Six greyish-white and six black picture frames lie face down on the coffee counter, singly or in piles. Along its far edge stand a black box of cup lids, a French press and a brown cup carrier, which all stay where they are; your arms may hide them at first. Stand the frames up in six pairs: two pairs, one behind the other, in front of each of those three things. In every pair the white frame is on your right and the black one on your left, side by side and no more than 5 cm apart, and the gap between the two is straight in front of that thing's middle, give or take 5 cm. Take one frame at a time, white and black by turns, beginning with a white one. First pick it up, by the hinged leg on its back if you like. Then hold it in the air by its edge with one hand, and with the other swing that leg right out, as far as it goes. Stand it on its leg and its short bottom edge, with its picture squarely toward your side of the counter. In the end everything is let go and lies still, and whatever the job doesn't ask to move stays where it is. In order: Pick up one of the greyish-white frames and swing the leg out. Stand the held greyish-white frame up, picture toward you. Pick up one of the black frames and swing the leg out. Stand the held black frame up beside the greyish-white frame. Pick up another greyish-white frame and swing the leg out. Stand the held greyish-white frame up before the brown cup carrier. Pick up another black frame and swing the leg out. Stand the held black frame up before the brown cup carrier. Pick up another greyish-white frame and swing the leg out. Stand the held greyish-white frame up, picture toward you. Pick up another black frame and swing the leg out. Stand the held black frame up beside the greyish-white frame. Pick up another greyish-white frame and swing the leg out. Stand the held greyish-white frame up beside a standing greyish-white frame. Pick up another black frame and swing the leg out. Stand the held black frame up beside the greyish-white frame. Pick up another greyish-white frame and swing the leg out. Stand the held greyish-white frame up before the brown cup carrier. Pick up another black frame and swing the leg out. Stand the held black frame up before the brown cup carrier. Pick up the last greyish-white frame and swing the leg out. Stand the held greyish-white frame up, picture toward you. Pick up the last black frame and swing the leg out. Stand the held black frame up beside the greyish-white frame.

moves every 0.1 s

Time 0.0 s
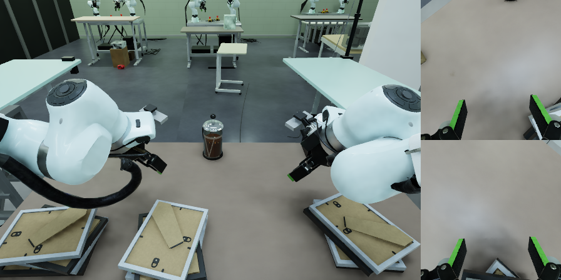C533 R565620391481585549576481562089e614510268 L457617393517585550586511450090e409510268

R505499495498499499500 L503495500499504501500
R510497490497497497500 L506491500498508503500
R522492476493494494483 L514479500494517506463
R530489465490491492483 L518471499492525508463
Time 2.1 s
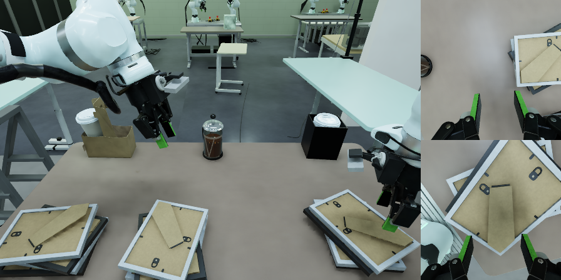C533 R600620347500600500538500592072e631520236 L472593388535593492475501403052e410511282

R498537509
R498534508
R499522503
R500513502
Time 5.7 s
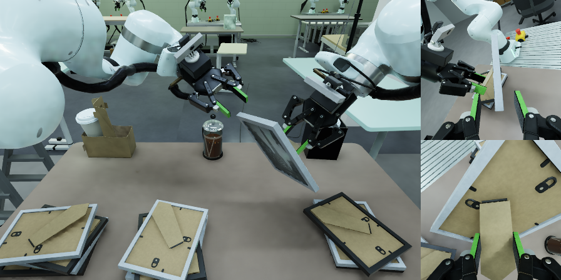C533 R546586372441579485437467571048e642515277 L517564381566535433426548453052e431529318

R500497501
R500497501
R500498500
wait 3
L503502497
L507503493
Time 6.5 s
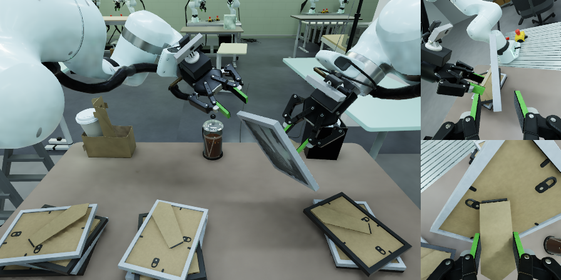C533 R546585372441579485438467571048e642515277 L517565380565535433426548453052e431528317

L514507485501500499500
L519509479
L517509480502499499500
L514507485
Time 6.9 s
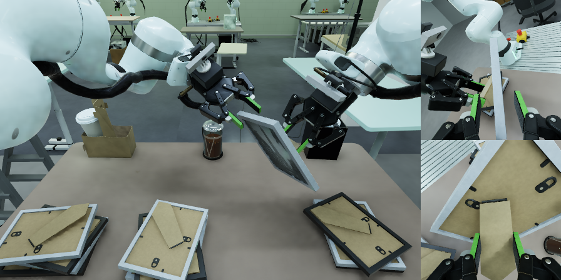C533 R546585372441579485438467571048e642515277 L524568373566535433426550454052e432526313

L506504493501500500460
L503502497501500500460
L501501501501500500460
L500500501500500500462
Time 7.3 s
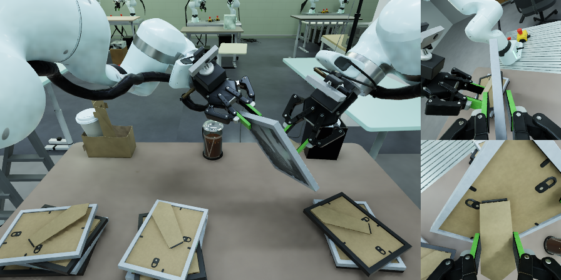C533 R546585372441579485438467571048e642515277 L525569372566536434426550454022e432525312

L500500500500500500473
L500500500500500500484
R501498501503501497490 L500500500500500500486
R502496501505503494490 L500500500500500500486
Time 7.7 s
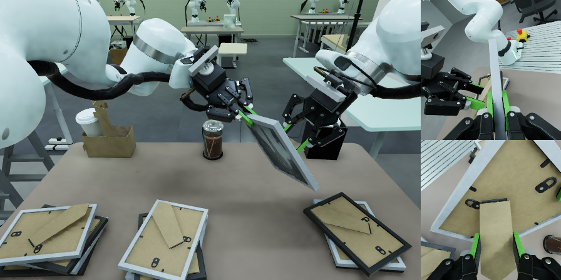C533 R546585372442581487437466570048e643515275 L525569372566536434426550454015e432525312

R505492500511506489490 L500500500500500500486
R507490499514508485490
R507487498518510482490
R507486497518511481490
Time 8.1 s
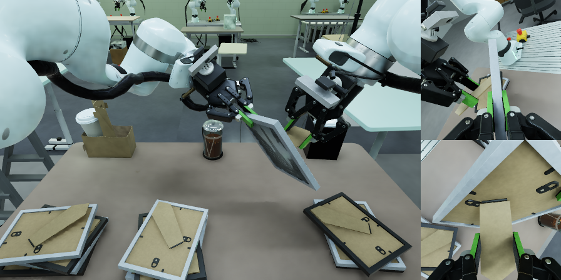C533 R549581372461591511438465570048e643515266 L525568372565536433426550454015e432525312

R505487497518511482490
R504487496516510484490
R503491497512507489490
R502493498508505492490
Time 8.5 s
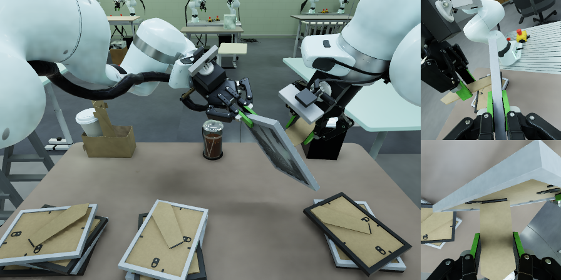C533 R550576371482592533439463570048e640515257 L525569371565536433426550454015e432525312

R501497499503502497490
hold
R500499500500500500524
R500498500500500500524
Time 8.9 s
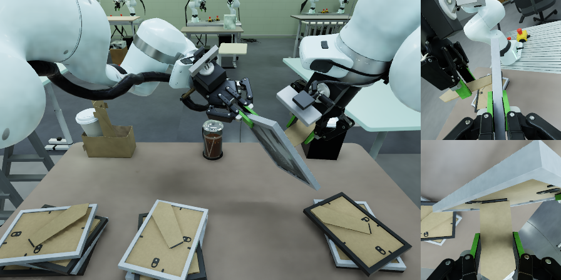C533 R550576371484592535440462570051e639515256 L525569372566536434426550454015e432525312

R503493500500500500524
R508489499500500499517 L499499498
R515488499498503500507 L499500501498499502490
R519488499496506501500 L499503506497496505490
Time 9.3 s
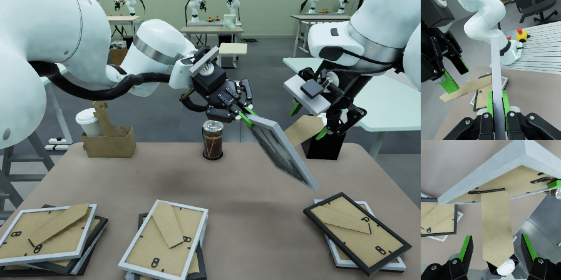C533 R554571371484592535442462572072e640516254 L525570373566536434426547452015e432525312

R521506497492515502500 L498512516492490513490
R520523495489522503500 L497519523488486519490
R522545494487527502500 L497525532486481523490
R525554494486530502500 L497526536484478526490
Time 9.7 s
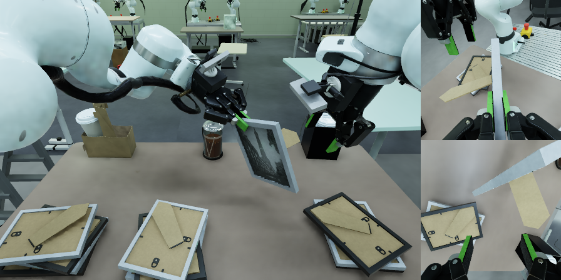C533 R563582368489597523472475592071e638515253 L523578384569545443432514428015e433527315

R531558491486530501500 L497526538482476526490e501509513
R533556491488529501500 L497526538482476524490e502511514
R536555488490528499500 L496526540482474521490
R537556487490527498500 L496525539482473520490
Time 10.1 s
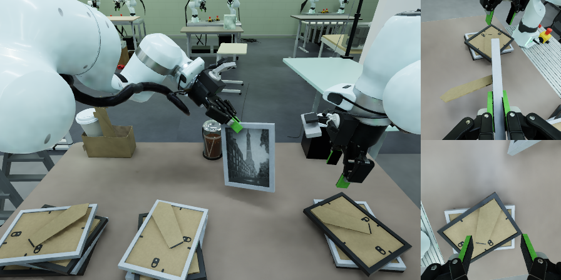C533 R577605363496600509514492599071e634514253 L521590400571555456465473410015e434531319

R532548487492523498500 L498525534483475517490
R528540490493520498500 L498525532485477515490
R517525493496513498500 L498523524489484509490
R510516496498507499500 L499519518494490505490
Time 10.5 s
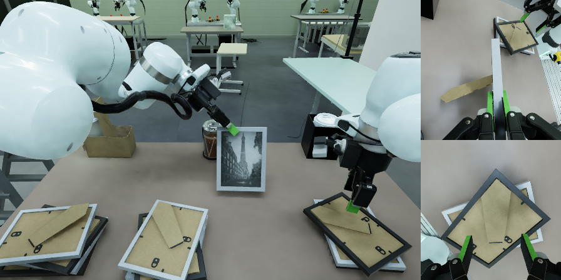C533 R587619359499600501537500593071e630513254 L520600412572561466498452412015e436535323

R503506499 L500513508497496502490
R503503499 L500508505
hold
hold
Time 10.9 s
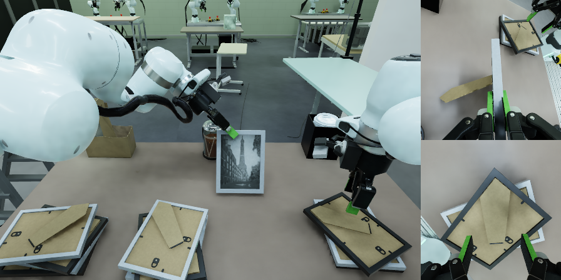C533 R587620359499600501539500592071e630513254 L520604413572561466501451413015e437537324

R502501500
R502501500
R502501500
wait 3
L501502500
L501504500499499500490
L501506500499498500490
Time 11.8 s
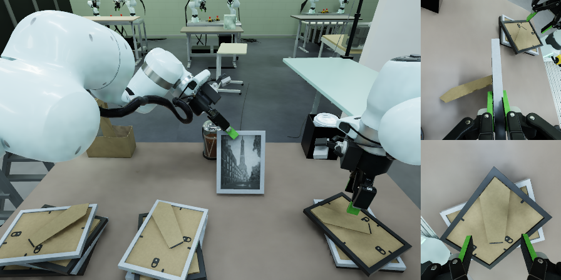C533 R588620359500600501539500592071e630513254 L520604413572561466501450413015e437537325

L501507500499497501490
L501506499
L501505498
L500505499500499501528
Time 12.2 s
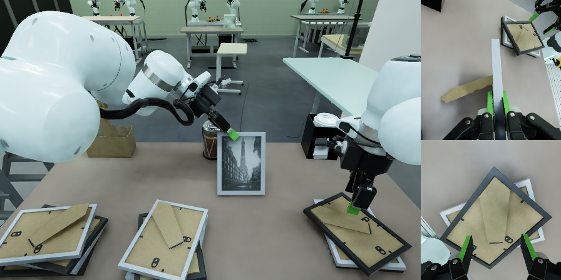C533 R588620359500600501539500592071e630513254 L520605414573560467503449414015e437537324

L500505499500499501528
L497502500501499501528
L494497501501500500518
L484489505500500500507
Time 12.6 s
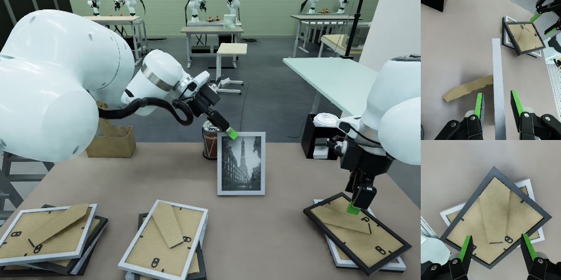C533 R588620359500600501539500592071e630513254 L519605414573561468504450414043e436536324

L477485508
L475482509
L479483507
L489492503501500501510
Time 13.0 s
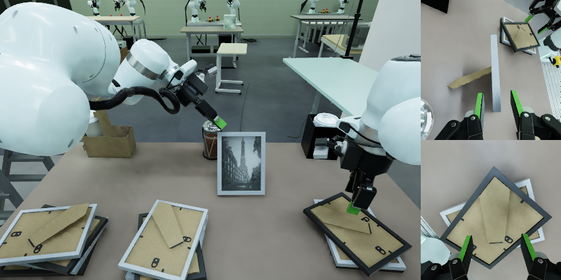C533 R588620359500600501539500592071e630513254 L510597418573560468504450414043e433536325

L494498501501500501510
L498502498500501501509
L499502499
L499502499
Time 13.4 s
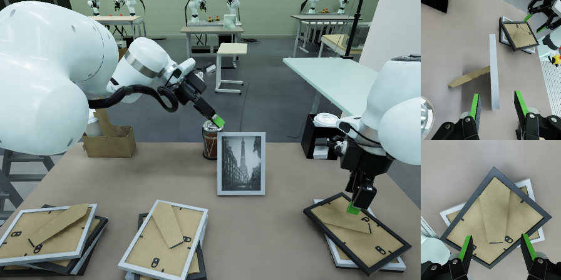C533 R588620359500600501539500592071e630513254 L509597417573560468503450414053e433536325

L499503501
L499503500
L499502500
hold
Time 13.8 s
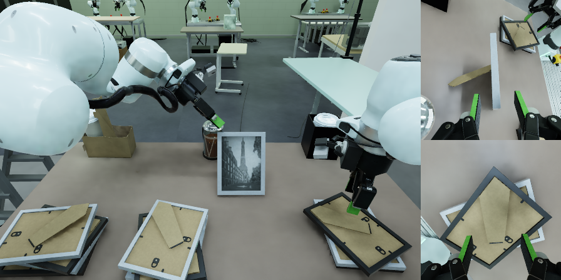C533 R588620359500600501539500592071e630513254 L509597418573561467503450414053e433536325

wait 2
R499506499
R499512499
R499525500
R499533501501500499500
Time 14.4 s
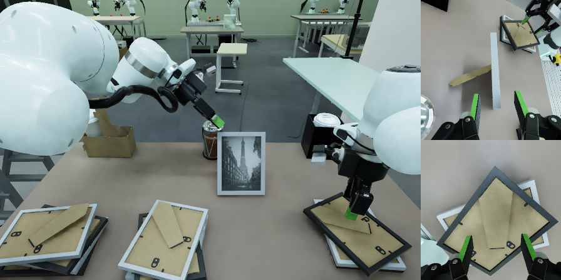C533 R588626359500600500539500592071e629512257 L509597418572561468503450414053e433536325

R499535501
R498530501
R498517501
R499509500
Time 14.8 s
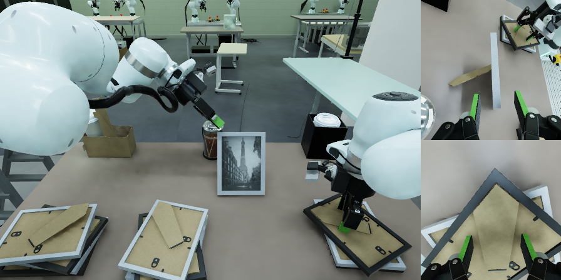C533 R587637359501600501538499592071e625511263 L509597418572561468503450414053e433536325

R499502500
hold
R499501500501501500460
R499501500501501500460
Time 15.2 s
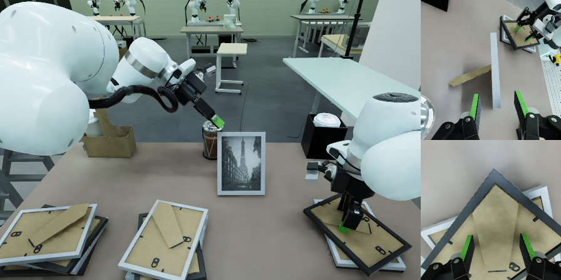C533 R587637359501600501539499592064e625511264 L509597418572561468503450414053e433536325

R500501499500500500460
R500500500500500500460
R500499499499500499460 L498494497501500499500
R500496500499500498460 L497489495502501499500
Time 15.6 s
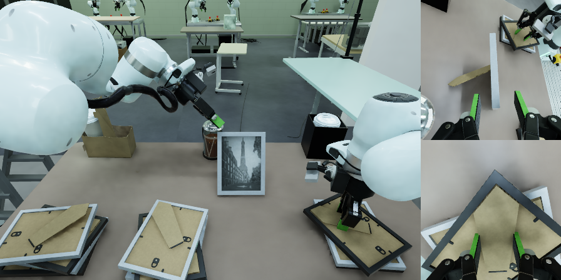C533 R587637359501600501539499592049e625511263 L509596417573561468503450413053e432535324

R496486501498500494460 L493477490504502497500
R493476503497500491490 L491471486505504497500
R485461506495501487490 L488465482505504496500
R481454508494501485490 L487463482506505496500
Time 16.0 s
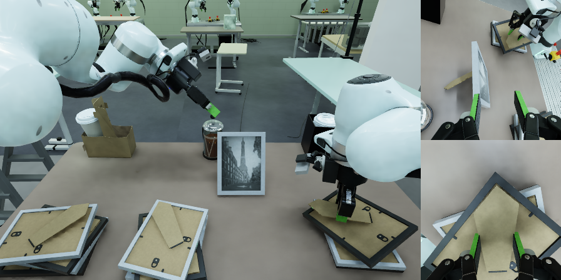C533 R583626360515599496539498592049e621510266 L505583411574559469496457410053e429528317

R473450510493504484490 L487464481507505495500
R469450510492507485490 L487465480507505495500
R462455510487516489490 L486466479507505494500
R456459510484524492490 L485467478507505494500
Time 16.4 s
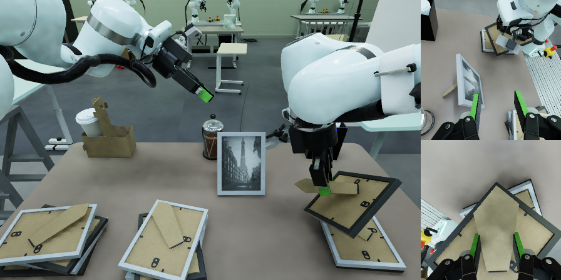C533 R570608363531593478554502584049e609511281 L500568403576557470486468406053e423520308

R451466511480531496490 L485469476508506494500
R448470511479536499490 L485470474510506494500
R446473510479538503490 L486474471511507493500
R447474510480538505490 L487478468512507492500
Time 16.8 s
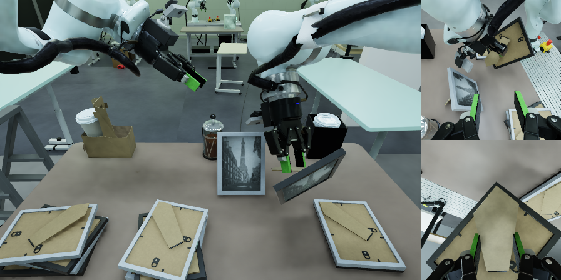C533 R548599367509580441588521542049e596520305 L494555392579554470475484404053e417515296

R445475508481538508490 L492489464512508491500
R444476509482538510490 L496495463513508491500
R451477508485535511490 L502507463513507491500
R455479506487531512490 L505513465513506492500
